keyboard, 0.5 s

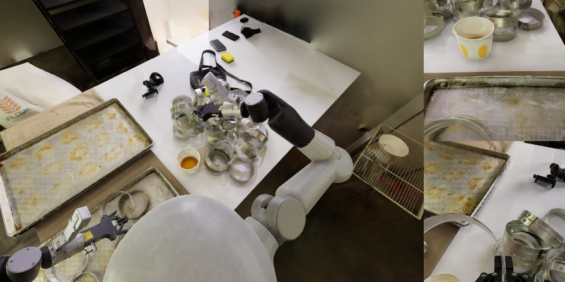R -59 537 470, -80 47 37, 42 0 91, 4. L -322 696 86, 56 65 51, 68 -1 -73, 4. Camera 807, 0 85 52, 100 0 0

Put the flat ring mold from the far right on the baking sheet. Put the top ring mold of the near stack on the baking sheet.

R> a60 f56 s103 q20 l5 x4 L> a60 f31 s47 k1 j2 x4
